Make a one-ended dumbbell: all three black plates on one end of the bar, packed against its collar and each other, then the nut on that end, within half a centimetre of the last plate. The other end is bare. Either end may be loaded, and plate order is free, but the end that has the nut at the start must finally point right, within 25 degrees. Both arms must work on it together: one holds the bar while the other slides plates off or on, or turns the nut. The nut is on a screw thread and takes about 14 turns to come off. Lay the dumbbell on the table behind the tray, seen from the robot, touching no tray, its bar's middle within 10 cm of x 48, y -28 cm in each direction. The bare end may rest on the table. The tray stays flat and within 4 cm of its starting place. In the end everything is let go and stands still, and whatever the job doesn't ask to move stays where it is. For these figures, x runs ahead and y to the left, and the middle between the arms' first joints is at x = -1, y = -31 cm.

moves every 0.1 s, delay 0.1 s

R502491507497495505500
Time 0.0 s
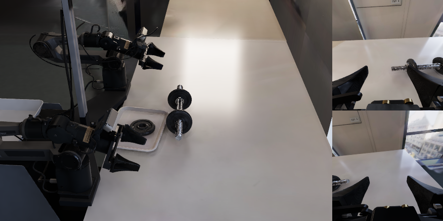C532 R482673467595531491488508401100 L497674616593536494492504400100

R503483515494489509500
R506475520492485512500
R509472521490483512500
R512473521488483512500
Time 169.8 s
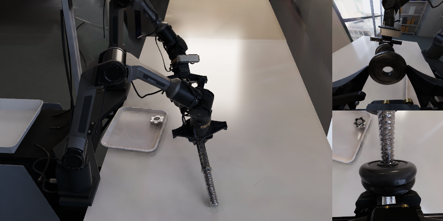C532 R525691506504588547599490511022 L518673537512539409401496486094

L510495496500497498490
L510494497500497498490
L510494497500497498490
L510495497500497497490
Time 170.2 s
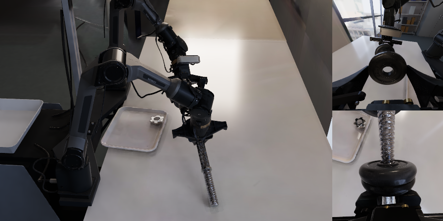C532 R525691506504588547599490511022 L518673537512539409401497485094

L508496498500497498490
L505497499
L502498499
hold
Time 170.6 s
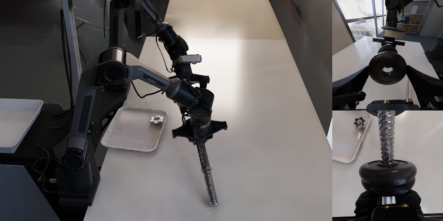C532 R525691506504588547599490511022 L520672536515540409402498483094

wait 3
L500499498
L500499496
L500499495
L500499495
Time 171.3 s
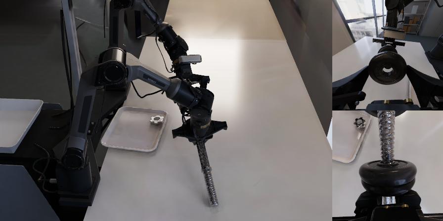C532 R525691506504588547599490511022 L520672535515539409401499483094

L501500496
L501501498
hold
L500502500
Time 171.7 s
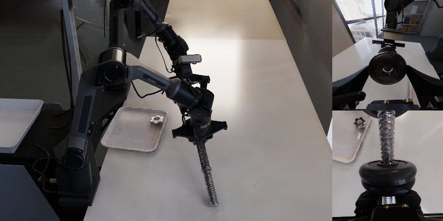C532 R525691506504588547599490511022 L520671534515539409401499483094

L500502500
L500502500
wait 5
L500502500
L500503499
L500503499
L499502499
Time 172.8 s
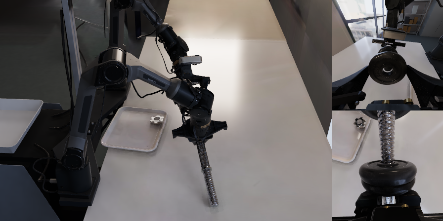C532 R525691506504588547599490511022 L521672534515539409402498482094

hold
hold
hold
hold
L500501499
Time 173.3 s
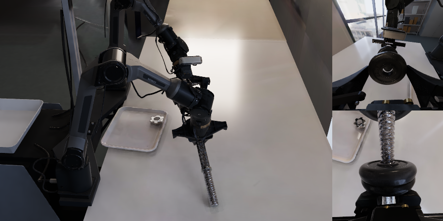C532 R525691506504588547599490511022 L520672533515539409402498483094

L500502497
L501503496
L501502495
L502501494
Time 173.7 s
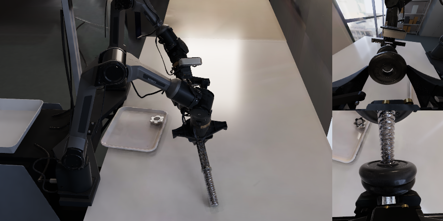C532 R525691506504588547599490511022 L520674533515540410402498483094

L502500494
L502500493
L502501493
L502500496
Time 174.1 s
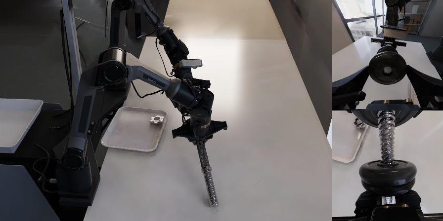C532 R525691506504588547599490511022 L521674531515540409402498483094

L501499498
hold
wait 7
L501503493
L502505486
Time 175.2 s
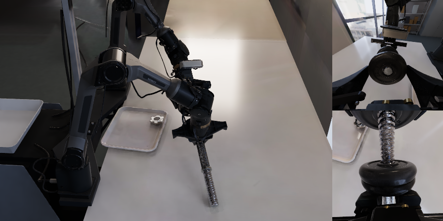C532 R525691506504588547599490511022 L521674530515540409401499483094

L504507482
L504508481
L504508481
L504508480
